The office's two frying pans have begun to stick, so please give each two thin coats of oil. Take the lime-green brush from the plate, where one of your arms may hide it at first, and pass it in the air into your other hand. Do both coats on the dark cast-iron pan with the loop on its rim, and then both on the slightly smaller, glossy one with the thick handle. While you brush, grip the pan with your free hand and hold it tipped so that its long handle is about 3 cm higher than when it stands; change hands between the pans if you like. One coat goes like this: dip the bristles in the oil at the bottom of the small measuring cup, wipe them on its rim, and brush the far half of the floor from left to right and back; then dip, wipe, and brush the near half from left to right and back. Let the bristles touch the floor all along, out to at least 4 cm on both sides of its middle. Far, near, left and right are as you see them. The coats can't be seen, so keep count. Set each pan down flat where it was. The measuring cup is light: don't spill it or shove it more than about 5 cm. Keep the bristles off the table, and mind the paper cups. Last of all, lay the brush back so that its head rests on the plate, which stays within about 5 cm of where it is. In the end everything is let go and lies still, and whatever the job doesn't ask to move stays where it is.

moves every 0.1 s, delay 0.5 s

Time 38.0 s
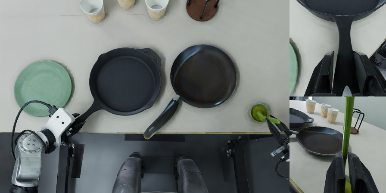C578 R572688273447511584581478554006e568681198 L447703275552569550569500428025e422671208

R492494496
R494494497
R495494497
R496493498
R496492498
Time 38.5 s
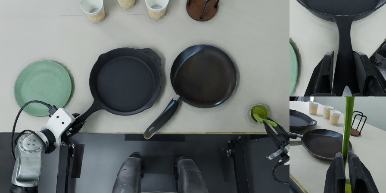C578 R569684271447511584581478555006e567680194 L447703275552569550569500428025e422671208

R493483500
R491474501
R477477503500497500496
R466485505500496501496
R465492505500495501496
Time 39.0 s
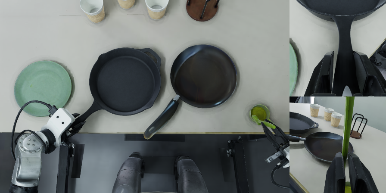C578 R567682270447511584581478554006e567679192 L447703275552569550569500428025e422671208

R462497505499495501496
R460500505499495501496
R456501506500494500496
R468502504500496500496
R468503504499496500496
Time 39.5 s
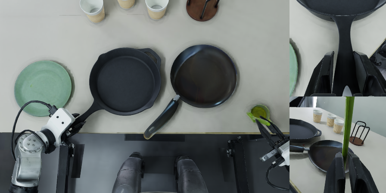C578 R558673271444510582579478557006e568676191 L447703275552569550569500428025e422671208

R465503505499496500496
R457502506499494500496
R468503503499496500496
R468504503499496500496
R464504504499495500496
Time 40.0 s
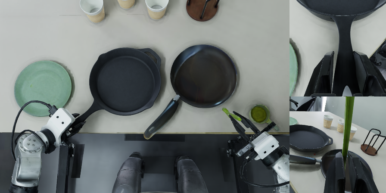C578 R543673274438510578575479562006e569678193 L447703275552569550569500428025e422671208

R457502505499494500496
R468504503499496500496
R468504503499496500496
R464503504499495500496e499503527
R457501505499494500496e496505534
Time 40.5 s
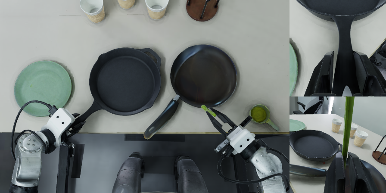C578 R527672277433509573571479568006e569680200 L447703275552569550569500428025e422671208

R468504502498496500496
R467504502498496501496
R463503503499495501496
R456501505500494501496
R469505504499496499496
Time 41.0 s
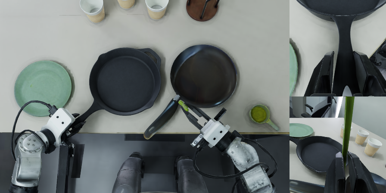C578 R512672280428510568565478572006e568683211 L447703275552569550569500428025e422671208

R468505504499496499496
R464503505499496499496
R457501506500495500496
R469503504500496499496
R468503504500496499496
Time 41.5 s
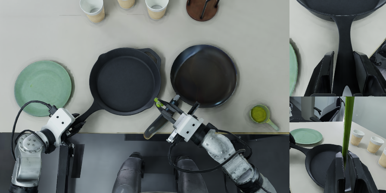C578 R497672281422510562560480578006e562685224 L447703275552569550569500428025e422671208

R463501505501495500496
R455499505501494501496
R466499503501495500496
R470500503501496500496
R471500502502496500496
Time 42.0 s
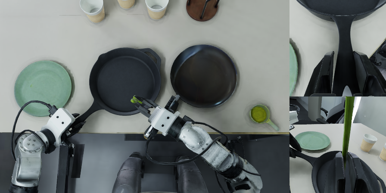C578 R484673284419511558555481581006e554686234 L447703275552569550569500428025e422671208

R470499502502495501496
R474498500503495500496
R478497499503496500496
R481496498503496501496
R485497498503496501496
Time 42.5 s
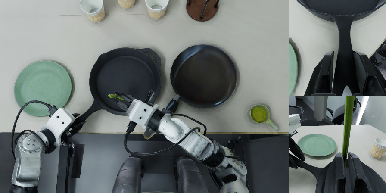C578 R470675287416512553551483585006e545686240 L447703275552569550569500428025e422671208

R488499497503497501496
R489500496503497501496
R488499495503496501496
R489501496503496501496
R490499496503497501496
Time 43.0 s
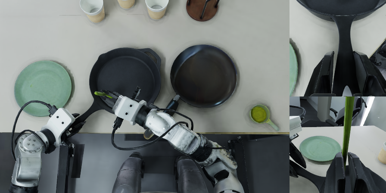C578 R463677288414512549547483587006e540685242 L447703275552569550569500428025e422671208

R491495495503497501496
R492494494503497501496
R492493494503497501496
R492493495503498501496
R493493495503498501496
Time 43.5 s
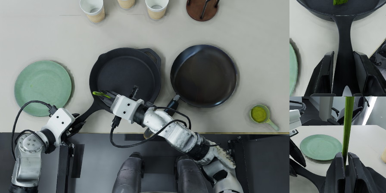C578 R462680289413512548546483587006e539685242 L447703275552569550569500428025e422671208

R494494497
R496495498
R498497499
hold
hold
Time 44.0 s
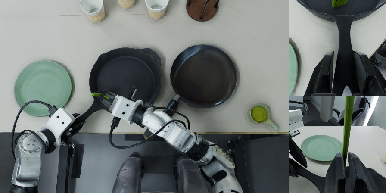C578 R461679288412512547545483588006e538685242 L447703275552569550569500428025e422671208

R500507500
R500515500
R500521500
R500523499
R507515499
R514509499500499498496
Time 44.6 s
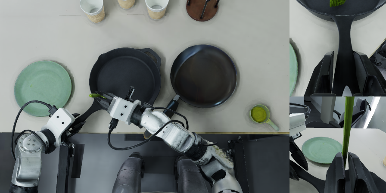C578 R460678288412510546544481588006e538686242 L447703275552569550569500428025e422671208

R525506498500498496496
R532503498501497496496
R536503497501497496496
R537502497501497496496
R536500497501497497496
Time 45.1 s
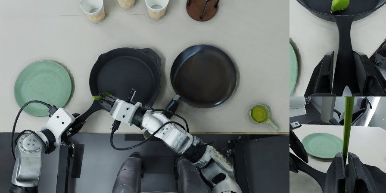C578 R462686288412511546544480588006e541687239 L447703275552569550569500428025e422671208

R536500497501496497496
R530500498501497498496
R524499499
R506497499
R493496501499501502496
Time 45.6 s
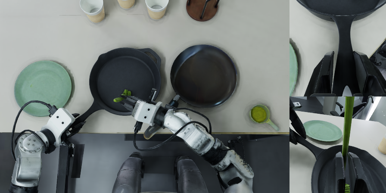C578 R477688287411517543538474589006e552686236 L447703275552569550569500428025e422671208

R478497501498502503496
R470498502497503504496
R466500503497504503496
R466502504497505503496
R466502503497505503496
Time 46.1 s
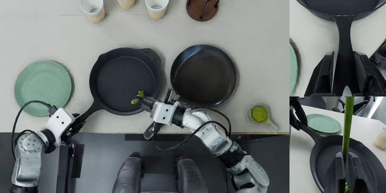C578 R484688286410517541535473590006e556685234 L447703275552569550569500428025e422671208

R467503503497504502496
R473504503497504501496
R479504504498503501496
R489496503498503500496
R496486502499503499496
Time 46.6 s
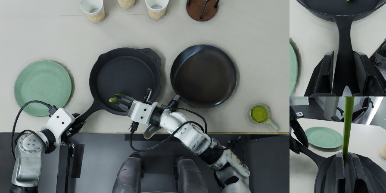C578 R468685286411511544541479589006e546687238 L447703275552569550569500428025e422671208

R507472500499505499496
R514460498500507500496
R527470496500507500496
R537486496499507499496
R541496496499506500496
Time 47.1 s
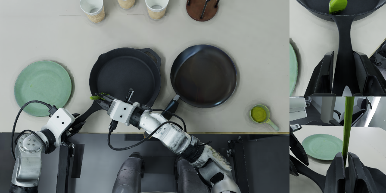C578 R459683288413511548545480587006e538687240 L447703275552569550569500428025e422671208

R541499495499505500496
R540499494500504500496
R541500494500504500496
R530499495
R531499495500503500496
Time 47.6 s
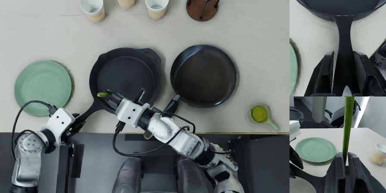C578 R470673287418511556554480582006e543686240 L447703275552569550569500428025e422671208

R535499495500504500496
R541501495500505500496
R529499496
R530498496501503501496
R535500495501503500496
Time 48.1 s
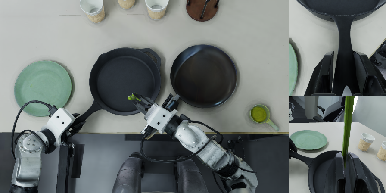C578 R486673285422511561558480579006e555687231 L447703275552569550569500428025e422671208

R542501495501504500496
R530498496501503501496
R531497497501503501496
R535500496500504500496
R543502496500505499496
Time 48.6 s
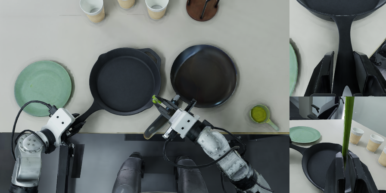C578 R502675283426512566563480575006e563686221 L447703275552569550569500428025e422671208

R532501498500504499496
R533500498501504499496
R537502497500504500496
R545504496499505500496
R534502497500504500496
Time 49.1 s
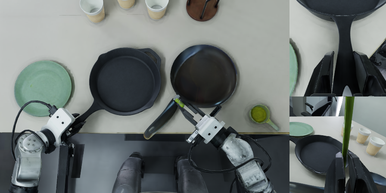C578 R517675281430511570568480571006e568683209 L447703275552569550569500428025e422671208

R534501497500504499496
R537502496499504499496
R545503496499505500496
R535502497499504500496
R535502496499505500496
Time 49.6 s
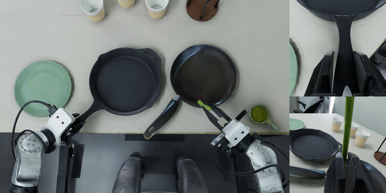C578 R532675279434510575572479566006e569680201 L447703275552569550569500428025e422671208

R538502495499505499496
R546502495499506499496
R536502496499504500496
R534502496499504500496
R533501495499504500496
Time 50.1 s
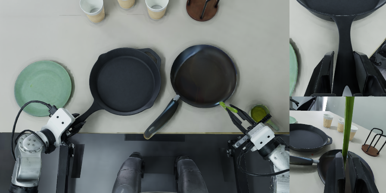C578 R546676278438510578575479563006e570678197 L447703275552569550569500428025e422671208

R533500496500505499496
R529500496500504499496
R524499497500503499496
R519499497
R516499497
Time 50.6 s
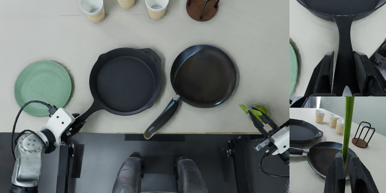C578 R561677276442510581578479558006e570678196 L447703275552569550569500428025e422671208

R514499497499502500496
R514499497
R513498497
R513498497500502499496
R513498497
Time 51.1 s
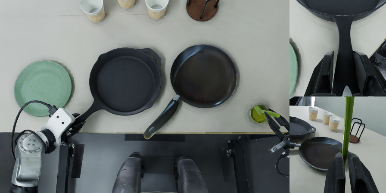C578 R569678276445510583580478556006e571677197 L447703275552569550569500428025e422671208

R510498498
R507498498
R505498498
R505498498
R505498498
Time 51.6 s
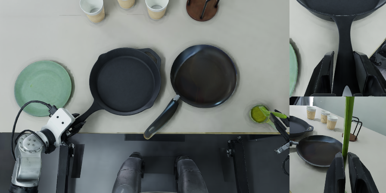C578 R572678275446510584581478555006e571677198 L447703275552569550569500428025e422671208

R505498498
R503498498
R502499499
hold
hold
hold
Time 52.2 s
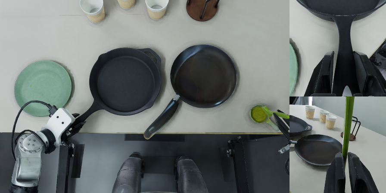C578 R574678275447510584581478554006e572676198 L447703275552569550569500428025e422671208

hold
R500509500
R500518500
R499528501
R498534500499501500496
R496527498
R493518496
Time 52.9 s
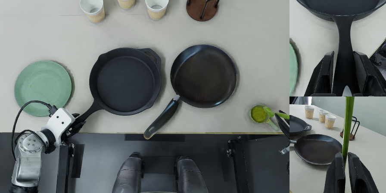C578 R575678275447510584581478554006e571677198 L447703275552569550569500428025e422671208

R491509496
R490506496
R489500496
R489495495
R489493495
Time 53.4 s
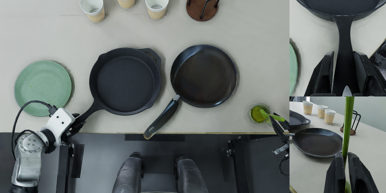C578 R574687274448510585582478552006e569681199 L447703275552569550569500428025e422671208

R490490496
R491491496
R491492496
R492493496
R492494496
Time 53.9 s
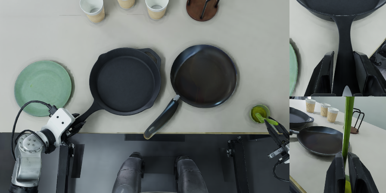C578 R571688272448511585582478553006e568680196 L447703275552569550569500428025e422671208

R493494497
R494494497
R496493498
R496492499
R494483500
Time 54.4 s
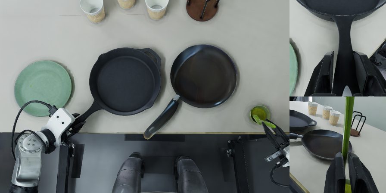C578 R568684270448511585582478553006e567679192 L447703275552569550569500428025e422671208

R491475502500499500496
R478477506500497500496
R467484509501496500496
R468492508500496500496
R466498508500496500496
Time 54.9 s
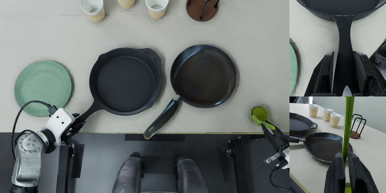C578 R567680269448510585582478553006e567677190 L447703275552569550569500428025e422671208

R463501509500496500496
R458502510500495500496
R471503507500497500496
R470504507499497499496
R466503509500496499496
